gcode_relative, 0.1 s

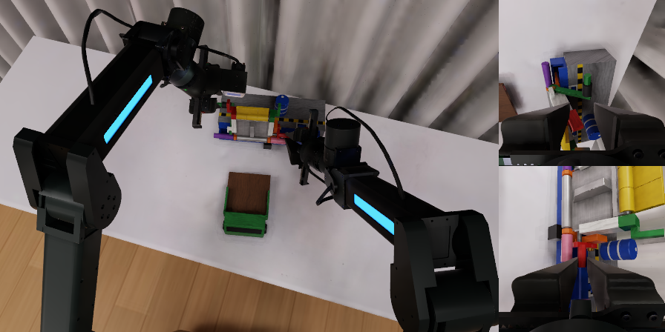R 522 -13 81, 57 57 -59, 69 6 72, 10. L 546 157 147, 27 -32 -91, 96 11 24, 27. Camera 149 6 763, 38 7 -92, 20 -98 0

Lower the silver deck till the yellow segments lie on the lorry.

T1 G91 G1 X0.0 Y0.0 Z0.0 A0.0 B0.0 C0.0 S0.0
T2 G91 G1 X-0.1 Y-0.2 Z-0.5 A0.0 B0.0 C0.0 S28.1
